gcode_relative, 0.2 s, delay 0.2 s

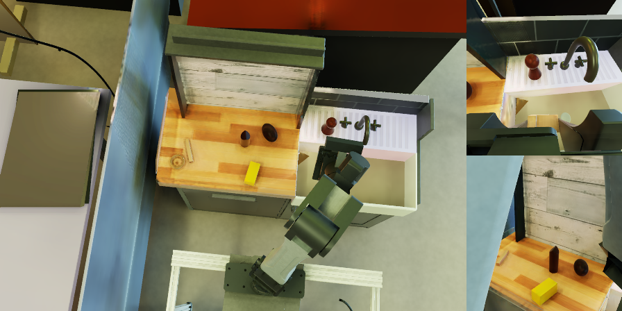R 322 -166 111, 70 -7 -71, -9 -100 2, 54. Camera -35 76 1418, 27 3 -96, 10 -100 0

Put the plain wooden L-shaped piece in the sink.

G91 G1 X-7.3 Y4.6 Z-29.0 A1.2 B1.8 C-0.2 S13.0
